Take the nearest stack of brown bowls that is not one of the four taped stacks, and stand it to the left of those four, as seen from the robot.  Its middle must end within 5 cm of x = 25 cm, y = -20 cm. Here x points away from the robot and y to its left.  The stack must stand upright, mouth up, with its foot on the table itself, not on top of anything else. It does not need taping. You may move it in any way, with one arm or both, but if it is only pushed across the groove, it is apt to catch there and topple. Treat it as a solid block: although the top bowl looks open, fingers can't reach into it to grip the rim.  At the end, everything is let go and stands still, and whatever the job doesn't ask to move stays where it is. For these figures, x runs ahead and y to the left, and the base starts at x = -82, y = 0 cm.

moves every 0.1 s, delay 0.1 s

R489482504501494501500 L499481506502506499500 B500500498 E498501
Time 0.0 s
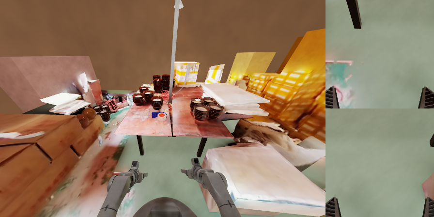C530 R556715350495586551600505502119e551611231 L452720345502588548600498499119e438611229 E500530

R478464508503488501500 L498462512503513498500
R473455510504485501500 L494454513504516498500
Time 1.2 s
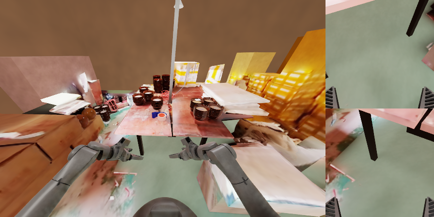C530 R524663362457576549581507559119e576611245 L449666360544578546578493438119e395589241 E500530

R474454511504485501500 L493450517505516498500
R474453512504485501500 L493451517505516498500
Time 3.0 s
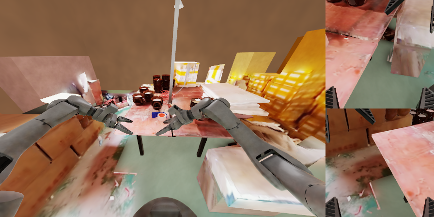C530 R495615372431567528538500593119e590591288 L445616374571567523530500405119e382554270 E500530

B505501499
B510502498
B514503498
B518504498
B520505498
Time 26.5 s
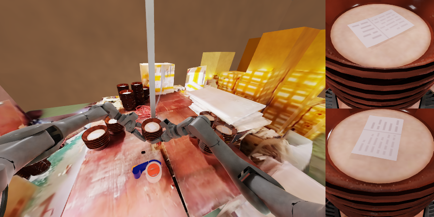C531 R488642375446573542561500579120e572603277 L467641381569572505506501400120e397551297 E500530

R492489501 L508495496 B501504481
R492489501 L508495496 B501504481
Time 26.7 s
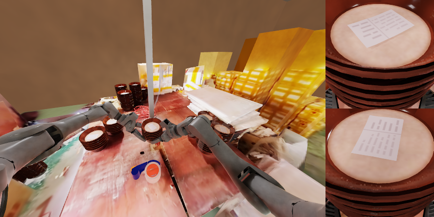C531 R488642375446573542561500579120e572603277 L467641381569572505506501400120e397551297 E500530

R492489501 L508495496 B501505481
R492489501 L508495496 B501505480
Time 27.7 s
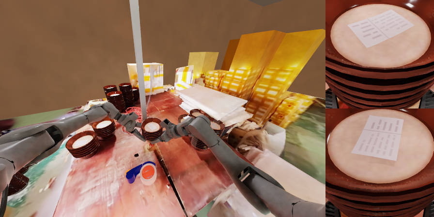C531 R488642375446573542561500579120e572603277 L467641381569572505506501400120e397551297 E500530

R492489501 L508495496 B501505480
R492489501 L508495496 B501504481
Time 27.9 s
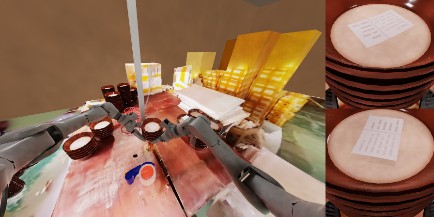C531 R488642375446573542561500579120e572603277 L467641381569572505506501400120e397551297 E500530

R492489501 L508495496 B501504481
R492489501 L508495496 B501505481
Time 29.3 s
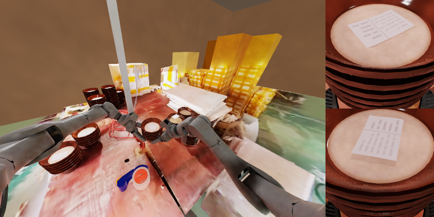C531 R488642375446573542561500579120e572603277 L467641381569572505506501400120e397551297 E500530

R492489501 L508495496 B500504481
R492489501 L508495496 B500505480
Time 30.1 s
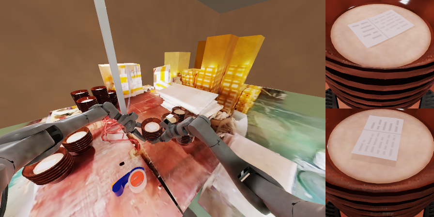C531 R488642375446573542561500579120e572603277 L467641381569572505506501400120e397551297 E500530

R492489501 L508495496
R492489501 L508495496
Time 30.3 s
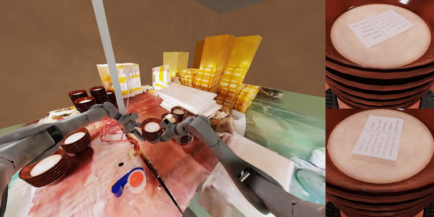C531 R488642375446573542561500579120e572603277 L467641381569572505506501400120e397551297 E500530

R492489501 L508495496
R492489501 L508495496
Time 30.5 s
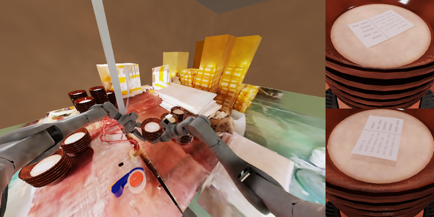C531 R488642375446573542561500579120e572604277 L467641381569572505506501400120e397551297 E500530

R495493500 L512499495
R499498498 L515504493
R501501496 L517506492
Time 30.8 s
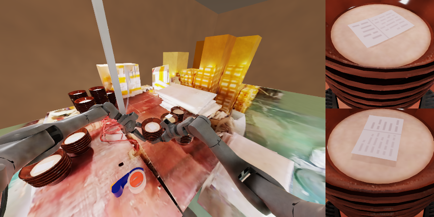C531 R490643374446573543561499579120e573604275 L468643381569572505506501400120e397551297 E500530

R500499496501499503500 L516506492
R498498497501499503500 L514505493e504497504
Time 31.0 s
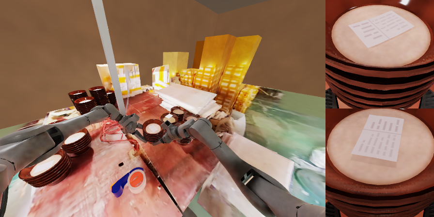C531 R491646373446573542561499579120e575604274 L470644380569572504506501400120e398552297 E500530

R497498498501499503500 L513505494e504496505
R495495500502498503500 L511499497
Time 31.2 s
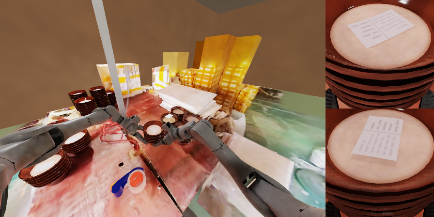C531 R492648372446573542561500579120e576605272 L471648379569573504506500400120e398552298 E500530

R496494502502499503500e510498499 L512498498500502498500
R496495500e510497500 L512499496500502498500
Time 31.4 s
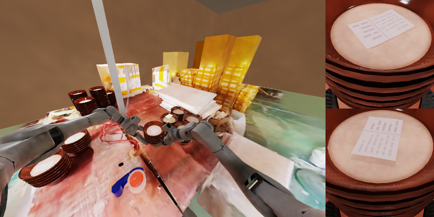C531 R493649372446573542562500579120e577605272 L472648379569572504506500400120e399551298 E500530

R496496501 L510500496
R495496501 L509501496
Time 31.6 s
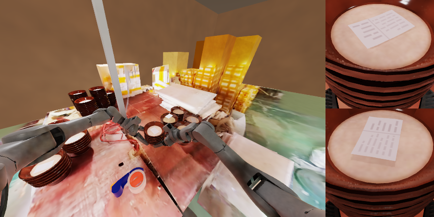C531 R493649372446572542562500579120e579605271 L472649379569572504506500400120e399552299 E500530

R494497500 L508502495
R494497499 L507502496e504497504
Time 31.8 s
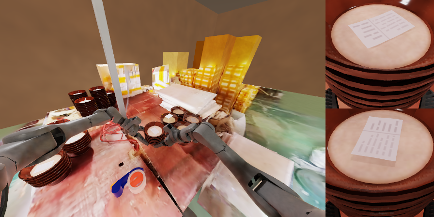C531 R494650372445572542562500579120e579605271 L472650379569572504506500400120e399552299 E500530

R494495500 L507500496e503495505
R494492502 L506495499
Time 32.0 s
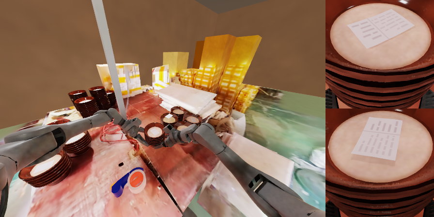C531 R494652371446573542561501579120e580605270 L472652378569572503506499400120e400552299 E500530

R494492503502499502500 L505494500
R495494502e507497502 L505497498
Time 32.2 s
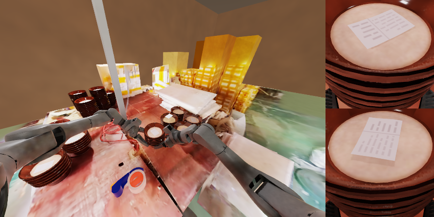C531 R493652371445572542561500579120e580605270 L472652379569572504505500400120e400551300 E500530

R496494501e508496502 L505498498
R497494501 L505498498
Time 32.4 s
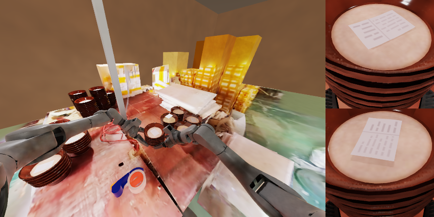C531 R493652371445572542561501579120e581604270 L472652378569572504505500400120e400551300 E500530

R496495501 L505498498
R496495501 L504498498
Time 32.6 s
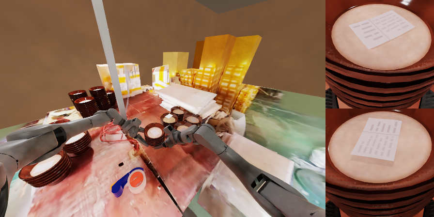C531 R494652372445572542561500579120e582604270 L472652379569572504505500400120e400552300 E500530

R497496500 L504498498e502495504
R497496499 L503498497e503494504
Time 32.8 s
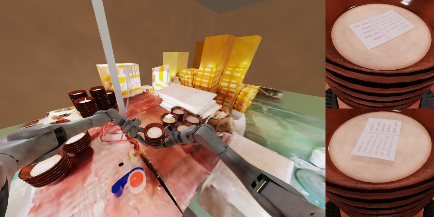C531 R494652372445572542561500579120e582604270 L472653378570572504506500400120e401551301 E500530

R497496499 L502495499
R498495500e509496502 L502495500
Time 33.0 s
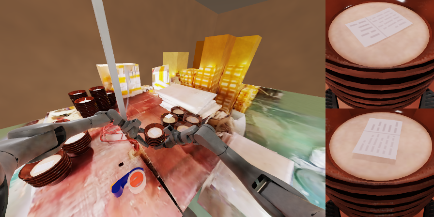C531 R494653371445572542561500579120e583604270 L472653378570572503505500400120e401550301 E500530

R498496500e510495502 L501497500
R500496500 L500499499
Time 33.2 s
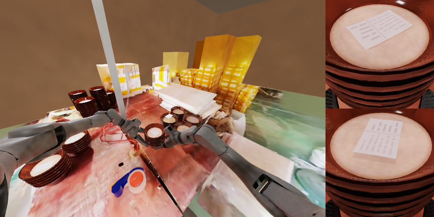C531 R494653371444571542561500579120e584604270 L472653378570571503505500400120e401550301 E500530

R500497499 L500500498
R500498499 L499500498
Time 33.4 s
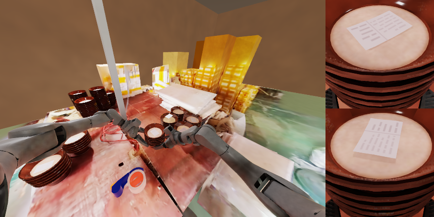C531 R494652371444571543561500579119e585603270 L472652378570571503504501400120e401550301 E500530

R500498499
R499498499
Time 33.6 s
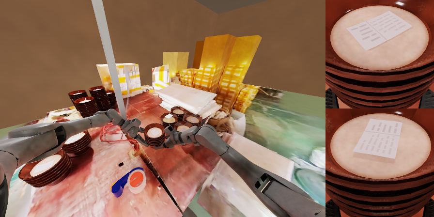C531 R494653371444571543561500579119e585603270 L472652378570571503504501400120e401550301 E500530

R499497499 Le502496503
R499497499 Le502496503
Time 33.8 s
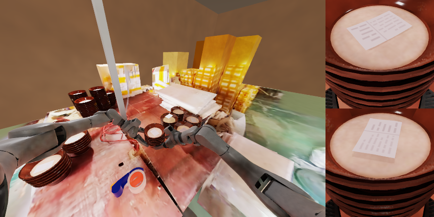C531 R494652371444571543561500579119e585603270 L472653378571571503505500400120e401550302 E500530

R499498499
R499498499
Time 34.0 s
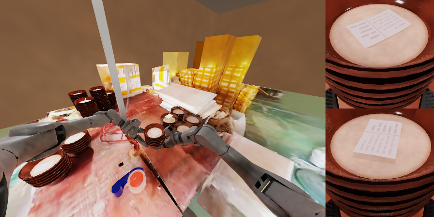C531 R494652371444571543561500579119e585603270 L472652378571571503504500400120e401549302 E500530

R499498499
hold
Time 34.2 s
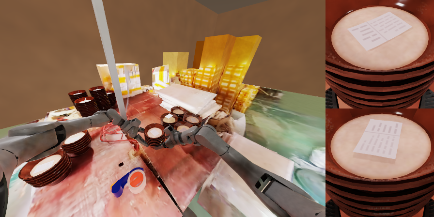C531 R494652371444571543561500579119e585603270 L472652378571571503504500400120e401549302 E500530

hold
hold
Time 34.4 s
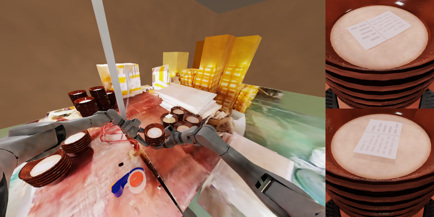C531 R494652371444571543561500580119e585603270 L472653378570571503504500400120e401549302 E500530

hold
hold
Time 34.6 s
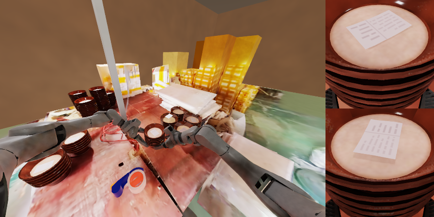C531 R494652371444571543561500580119e585603270 L472653378570571503504500400120e401549302 E500530

hold
R504499497 L496499500
R508500494 L492499500
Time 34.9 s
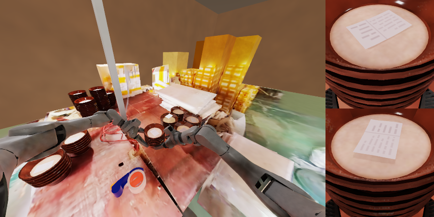C531 R494652370444571543560500580119e586603269 L472653378570571503504500400120e401549302 E500530

R513501493 L488500500
R515501493 L486500499
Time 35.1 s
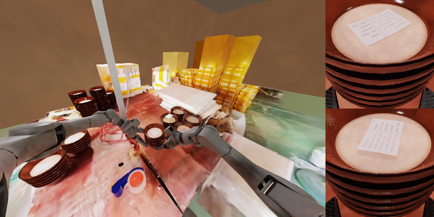C531 R496652369443571542560501580119e588603268 L470653378570571503504500400120e401549302 E500530

R512501495 L490499500
R511487494 L489485499
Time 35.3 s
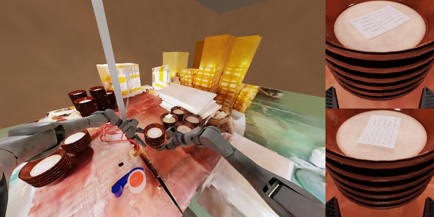C531 R498652367443571542560501580119e589603267 L467653378570571503504500400120e401549301 E500530

R513471494e514492504 L487470499
R514458493501500500500e514490509 L486453502500499499500
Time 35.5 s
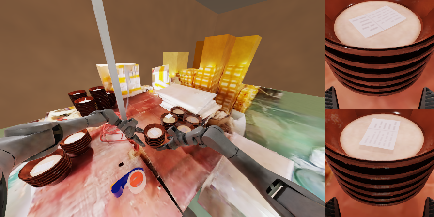C531 R498646365442570541560502580119e591602267 L465648377570571502503500400120e399547300 E500530

R516450498 L487445502500499498500
R514447501503498500500 L489442499501497498500
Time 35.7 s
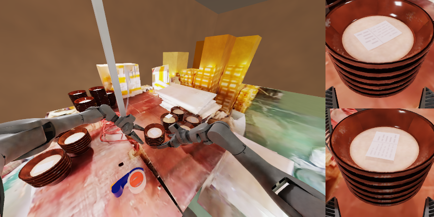C531 R501636364442570542560502580119e593600269 L463638377572570502504499400120e395542297 E500530

R512447502503495501500 L490442497501494498500
R513457505502493501500e529470522 L491454495501492498500
